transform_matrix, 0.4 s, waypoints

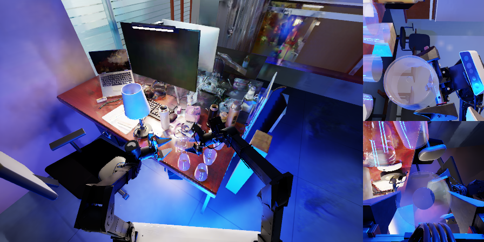R 384 43 205, 5 81 -58, -93 25 26, 74. L 373 143 216, 45 -90 0, 0 0 100, 87. Camera -52 56 846, 69 4 -73, 6 -100 0
right matrix: -0.355 -0.934 0.052 0.384 -0.528 0.246 0.813 0.043 -0.772 0.261 -0.580 0.205; gripper: 0.074
left matrix: 0.895 -0.003 0.446 0.373 0.446 -0.002 -0.895 0.143 0.003 1.000 0.000 0.216; gripper: 0.087

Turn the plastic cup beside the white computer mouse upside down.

right matrix: -0.341 -0.939 0.047 0.384 -0.516 0.229 0.825 0.045 -0.786 0.257 -0.563 0.211; gripper: 0.050
left matrix: 0.895 0.001 0.446 0.374 0.446 0.000 -0.895 0.143 0.000 1.000 0.000 0.216; gripper: 0.088
